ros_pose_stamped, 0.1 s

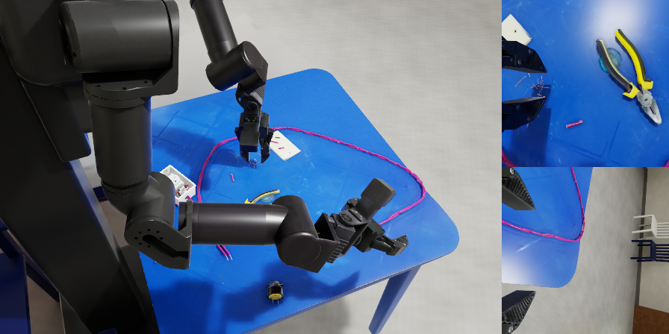R 484 -341 159, 79 22 -58, 26 -97 -1, 103. L 308 49 46, 4 0 -100, -89 46 -4, 35. Camera -17 -745 1040, 23 59 -77, 93 -36 0
right_pose: {position: {x: 0.4843, y: -0.3409, z: 0.1595}, orientation: {x: -0.881, y: -0.116, z: -0.455, w: 0.063}}
right_gripper: {position: 0.1030}
left_pose: {position: {x: 0.3079, y: 0.0490, z: 0.0458}, orientation: {x: -0.521, y: 0.853, z: -0.011, w: 0.015}}
left_gripper: {position: 0.0353}

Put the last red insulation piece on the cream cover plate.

left_pose: {position: {x: 0.2791, y: 0.0435, z: 0.0458}, orientation: {x: -0.554, y: 0.832, z: -0.006, w: 0.007}}
left_gripper: {position: 0.0360}
